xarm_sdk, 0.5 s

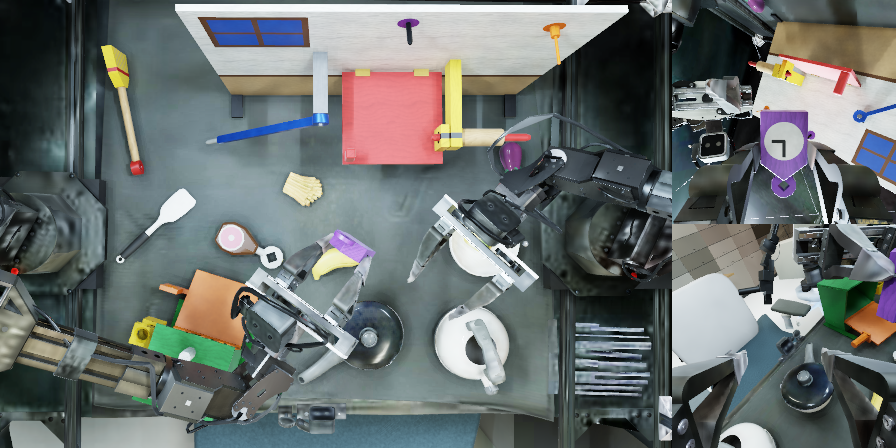R -78 -143 227, -73 65 -21, 68 65 -35, 62. L -21 -28 248, 80 -59 -11, 54 78 -31, 46. Camera 1 2 868, 2 -2 -100, 1 -100 2
right.set_servo_cartesian([-77.7, -142.6, 227.1, -121.6, -66.0, 77.8])
right.set_gripper_position(826)
left.set_servo_cartesian([-20.8, -27.7, 247.7, -109.2, 70.6, -144.7])
left.set_gripper_position(606)

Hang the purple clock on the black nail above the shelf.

right.set_servo_cartesian([-98.1, -187.8, 222.4, -120.3, -65.1, 76.2])
right.set_gripper_position(828)
left.set_servo_cartesian([50.9, -57.4, 260.1, -139.5, 70.7, -163.0])
left.set_gripper_position(0)
